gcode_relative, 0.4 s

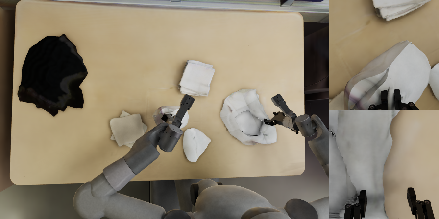R 374 -352 58, 15 9 -98, 53 -85 0, 56. L 376 193 218, 30 -16 -94, -47 -88 0, 9. Camera 375 357 1403, 3 -11 -99, 0 -99 11

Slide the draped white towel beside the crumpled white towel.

T1 G91 G1 X0.1 Y0.3 Z-11.8 A0.0 B-0.1 C0.0 S56.5
T2 G91 G1 X-0.1 Y-0.3 Z0.2 A0.0 B0.0 C0.0 S0.0
